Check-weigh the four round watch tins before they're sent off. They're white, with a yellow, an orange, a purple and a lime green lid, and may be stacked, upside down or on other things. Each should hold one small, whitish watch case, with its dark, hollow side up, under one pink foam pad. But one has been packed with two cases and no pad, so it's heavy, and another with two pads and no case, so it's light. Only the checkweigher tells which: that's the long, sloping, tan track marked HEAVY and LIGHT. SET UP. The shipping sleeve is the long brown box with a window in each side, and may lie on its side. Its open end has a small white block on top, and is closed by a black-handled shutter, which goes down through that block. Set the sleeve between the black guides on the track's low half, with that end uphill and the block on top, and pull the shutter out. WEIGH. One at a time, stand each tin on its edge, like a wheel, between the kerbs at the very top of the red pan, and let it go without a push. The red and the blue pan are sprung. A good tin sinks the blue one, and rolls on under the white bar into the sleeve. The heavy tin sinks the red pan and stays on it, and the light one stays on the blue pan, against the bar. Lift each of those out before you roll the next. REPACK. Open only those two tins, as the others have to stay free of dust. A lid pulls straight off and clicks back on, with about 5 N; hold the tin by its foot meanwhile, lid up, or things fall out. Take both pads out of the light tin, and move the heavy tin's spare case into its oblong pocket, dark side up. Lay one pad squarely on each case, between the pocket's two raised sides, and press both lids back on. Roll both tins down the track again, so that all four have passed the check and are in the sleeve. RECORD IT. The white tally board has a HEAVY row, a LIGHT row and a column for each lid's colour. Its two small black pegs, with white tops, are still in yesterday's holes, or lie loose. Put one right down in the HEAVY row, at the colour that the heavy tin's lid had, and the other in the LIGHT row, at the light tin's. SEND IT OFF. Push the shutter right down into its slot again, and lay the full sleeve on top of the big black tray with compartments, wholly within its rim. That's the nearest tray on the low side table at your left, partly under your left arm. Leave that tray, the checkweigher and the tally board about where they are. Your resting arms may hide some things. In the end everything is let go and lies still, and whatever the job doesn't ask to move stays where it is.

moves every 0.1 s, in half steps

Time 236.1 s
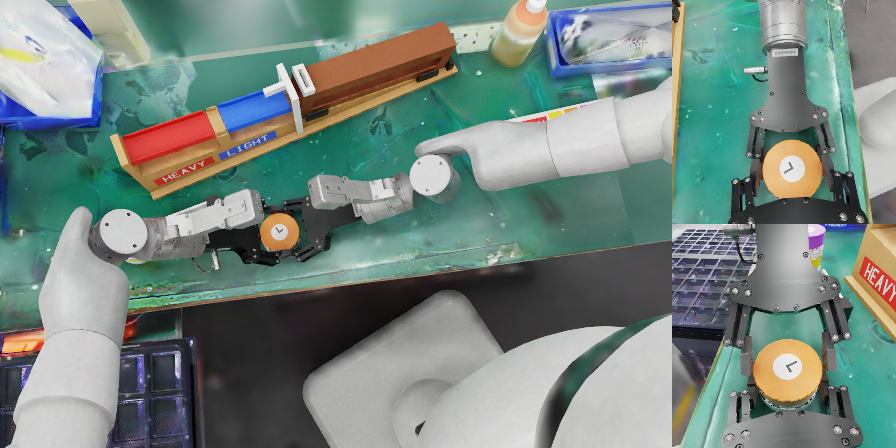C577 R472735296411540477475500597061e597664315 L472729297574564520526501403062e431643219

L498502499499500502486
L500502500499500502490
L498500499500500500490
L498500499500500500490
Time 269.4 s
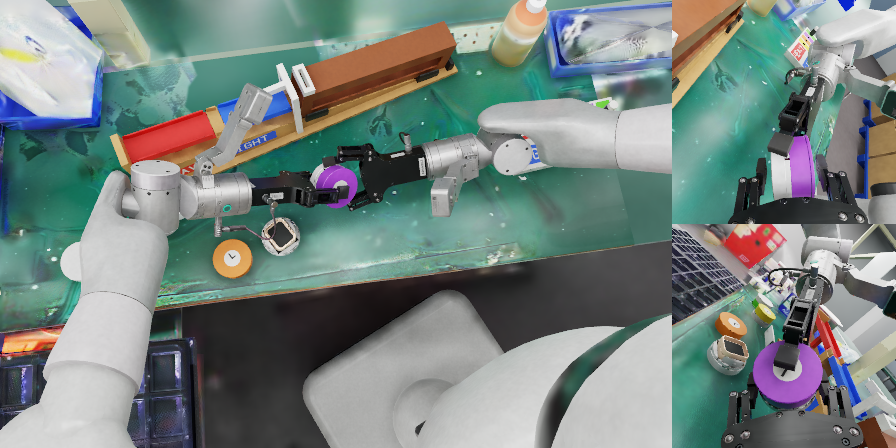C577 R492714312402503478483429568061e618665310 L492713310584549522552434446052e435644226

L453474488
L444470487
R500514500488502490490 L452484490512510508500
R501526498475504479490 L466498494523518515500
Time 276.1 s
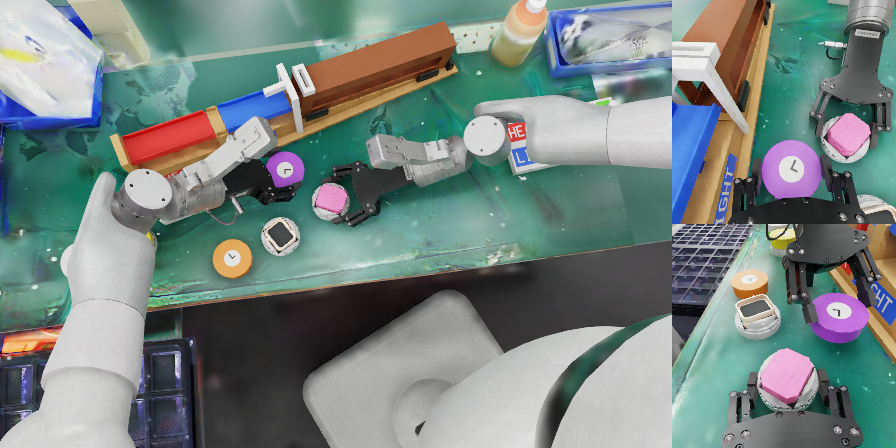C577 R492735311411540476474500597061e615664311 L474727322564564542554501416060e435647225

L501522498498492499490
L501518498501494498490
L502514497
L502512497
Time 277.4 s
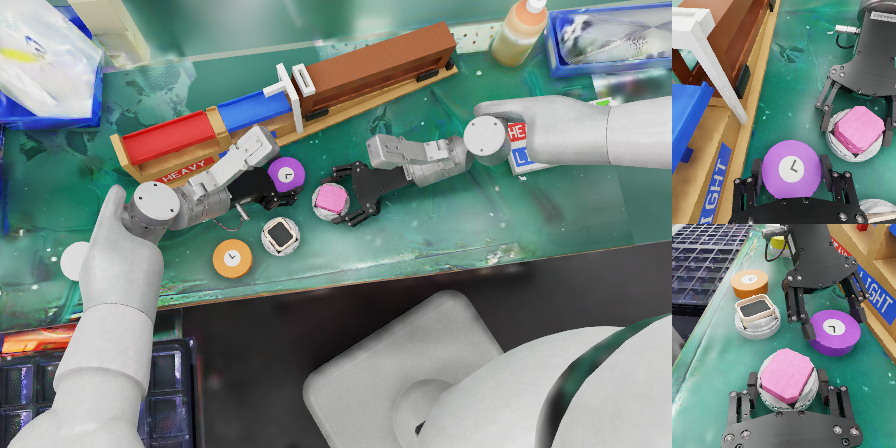C577 R492735311411540476474500597061e616664311 L473733322563564544557501418060e436650225

R500500500500514500490 L501502498500498500514
R500500500500526500490 L501502498499498502511
R503500492498530499490 L501492498499500502508
R503500492498530499490 L499482502
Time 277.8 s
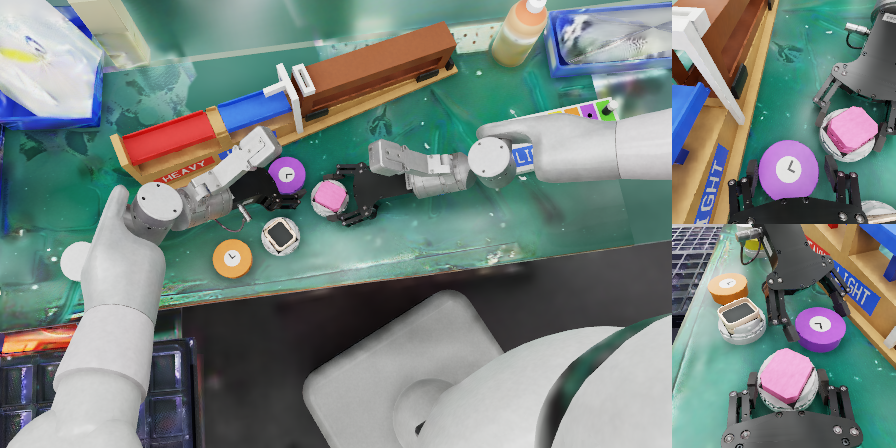C577 R491735312409540494493499600061e619665309 L474733321563564544557501418070e436649225

R503500492497530501490 L497466501
R503500492497530501490 L499458502
R501500491497516501514 L477450495494492506500
R500500488497502501510 L458446484485486512500
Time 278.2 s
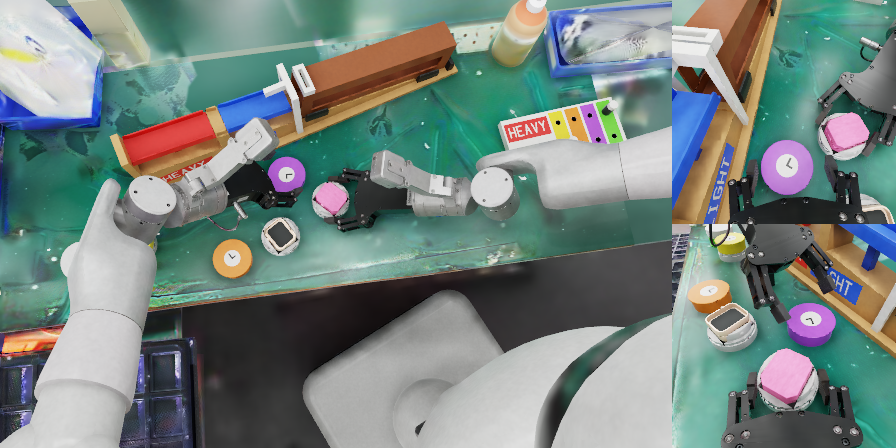C577 R492735311409540508508500600065e621667307 L471726320559568543560498420070e433644222

R499500497500500500508 L462458489491488511500
R501494498 L459472485493490510500
R504490498 L445484474488488511500
R506488499 L435480474490488512500e488484468
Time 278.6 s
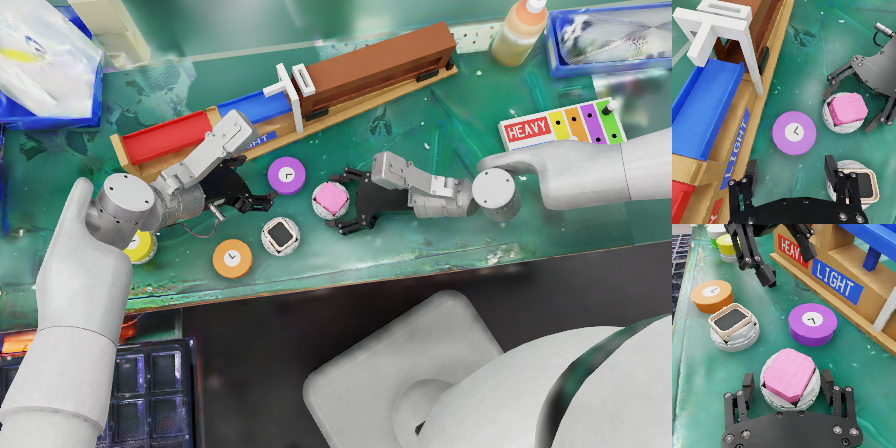C577 R492735311409540508508500600070e621666307 L461721315550576541566497425070e430638217

R509482501 L438484474490488512500e489488469
R509476501 L437486473488486511500
R508474503 L438488474488488511500
R511472502 L437488473488488511500
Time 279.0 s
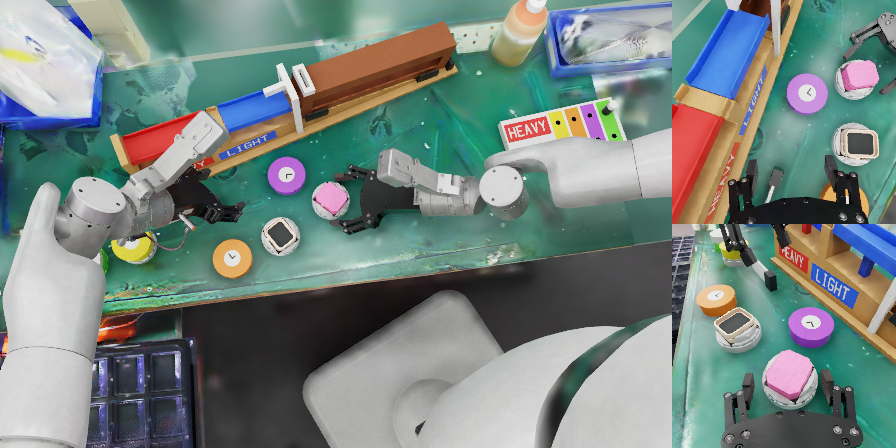C577 R494731310409540508508500600070e624664307 L449719310540583538573496431070e428634212

R513466502 L434492469487488513500
R515466503 L437492473487488513500
R513458513500498500500 L437494473488488511500
R511448524500494500500e525474498 L432494472488488514500e497496483
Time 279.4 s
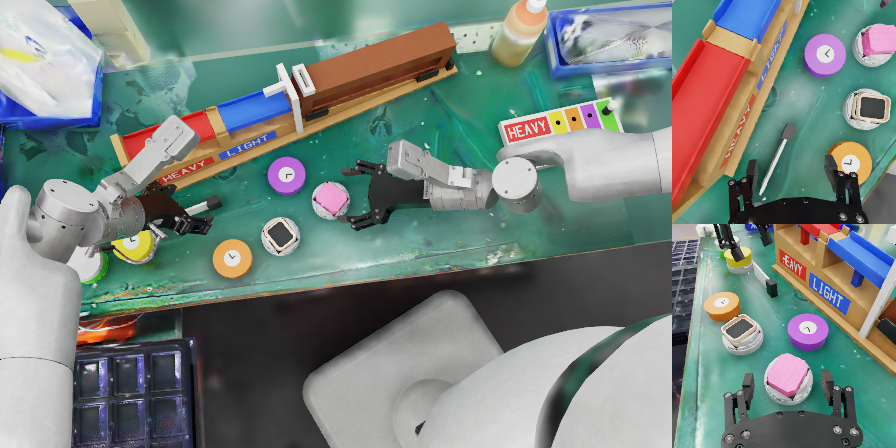C577 R497724311409541506507500600070e628659307 L436719303530590532578496438070e427631210

R509444530502494501500e524474496 L433496471488488514500e495500485
R506446538500494500500 L440498475489486510500
R503446543501492498500 L433504471488486511500
R499442549504494501500 L435502472488488511500
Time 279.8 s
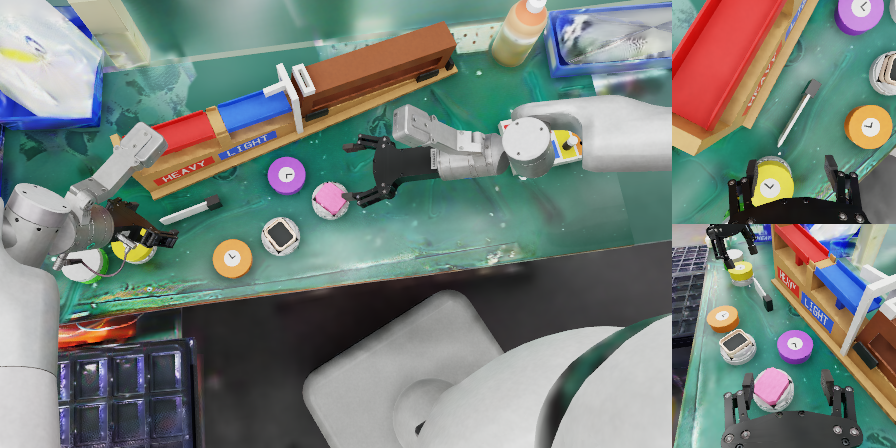C577 R498714318409541501501501600070e631654308 L423719297520595526583498445070e427631209

R499446552502494501500 L441514473487488513500
R497446555502494501500 L444528476486486515500
R498448554503496499500 L455530480488488511500
R498448551503494499500 L478518490494494506500
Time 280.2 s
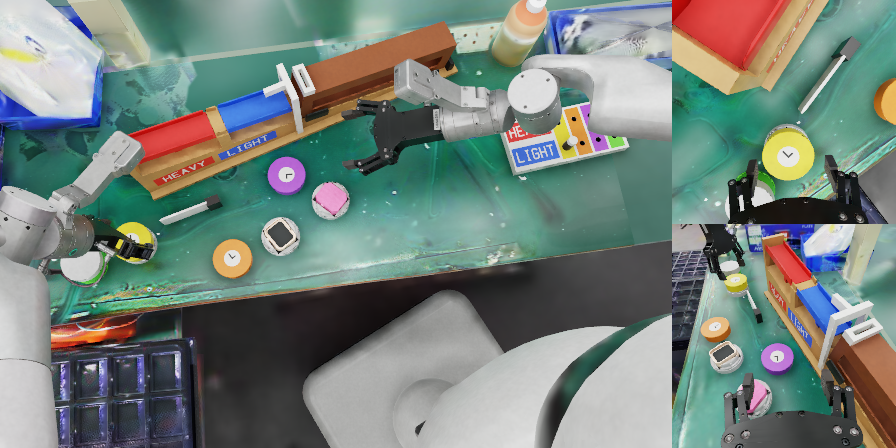C577 R498704327409542496496501600070e631650309 L413724293511598519588500452070e428631210

R495448552502492501500 L494506498
R495452552
R494468532502498501500
R495474523502496501500
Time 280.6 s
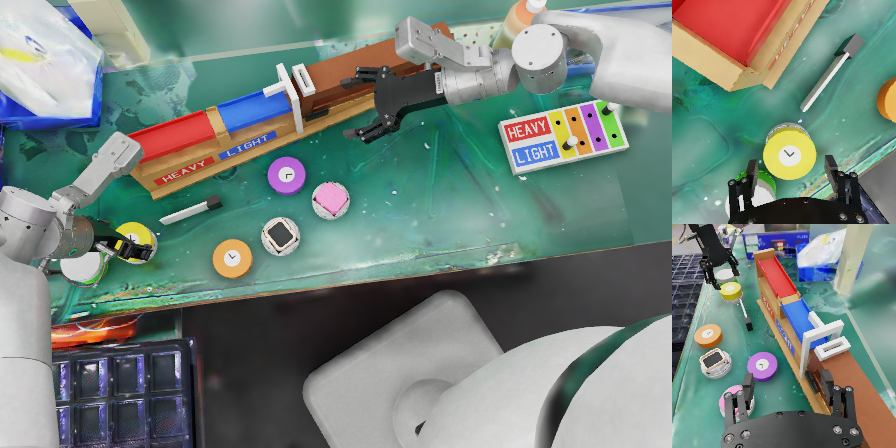C577 R498697335409542494493500600070e630648311 L413724293510598519588500452070e428631211

R496474521
R496474524500498500500
R495478518500496500500
R495482516
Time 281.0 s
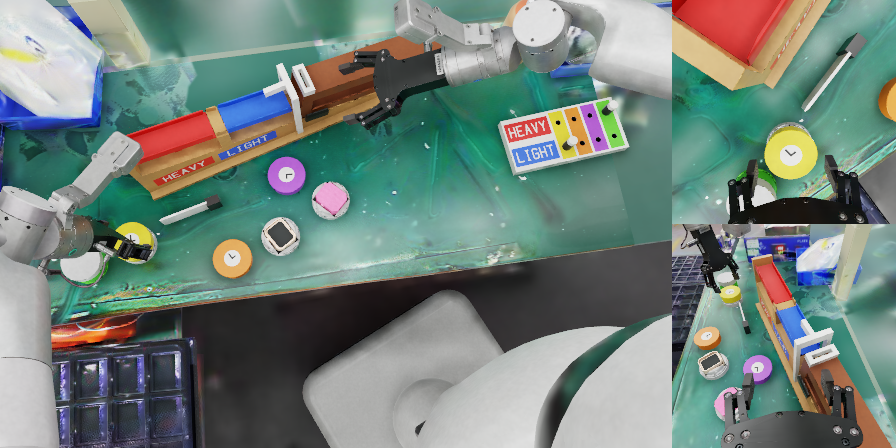C577 R497693339410542492491500600070e629647312 L412724293510598519588500453070e428631211

R496484514e494508501
R496486509
R497492508500498500500
R498492506
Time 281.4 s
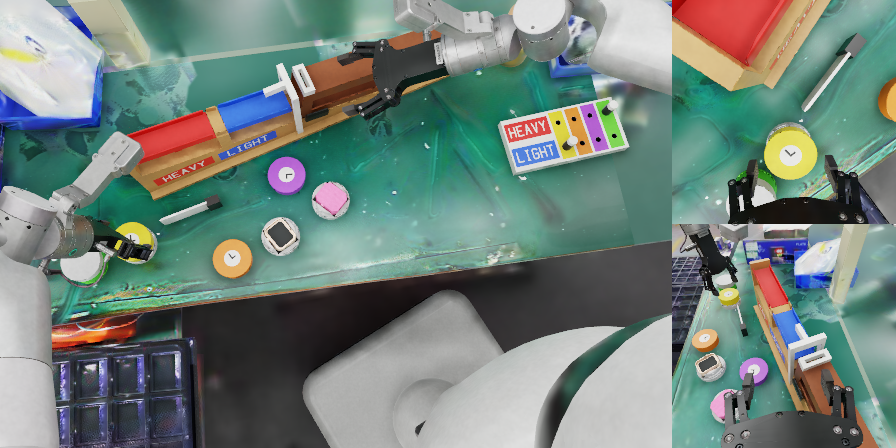C577 R497691341410542491490500600070e628648312 L412724293510598519588500453070e428631211

R497490508
R497492505
R497496501
R498496499
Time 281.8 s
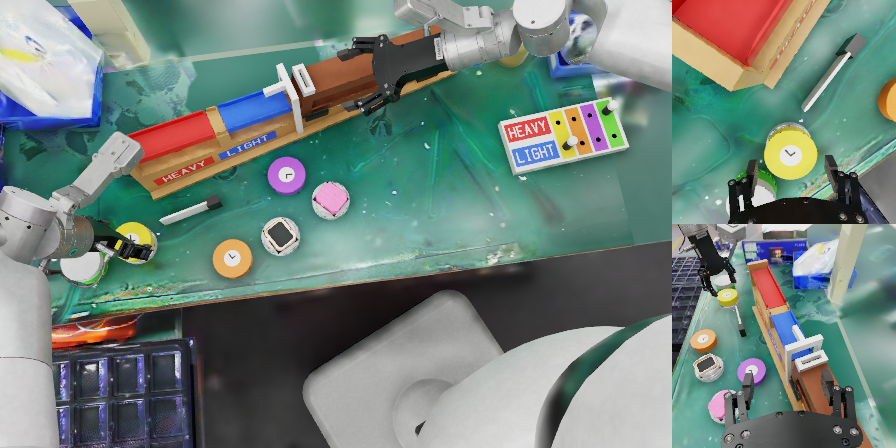C577 R497691342410542491490499600070e627648312 L412724293510598519588500453070e428631211

R498496499
R498496499
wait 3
L503512499
L503526499
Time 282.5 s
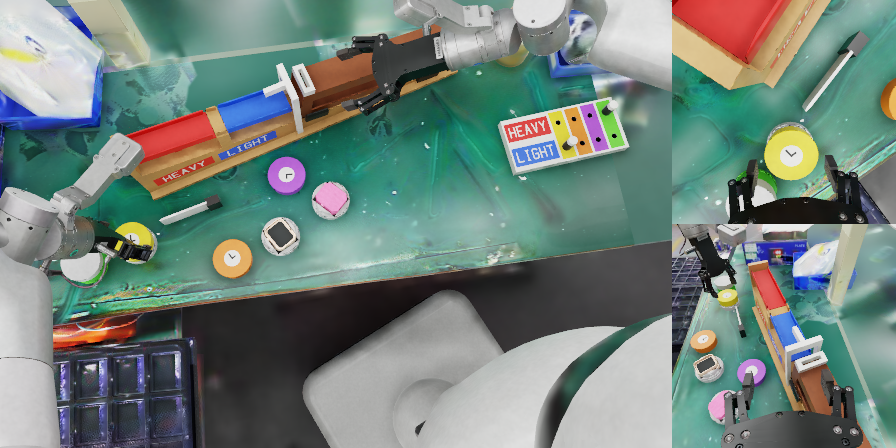C577 R497690342410542491490499599070e627648312 L412726292509598518588500453070e428632211

L504532501
L503528502
L502522501
L501518503
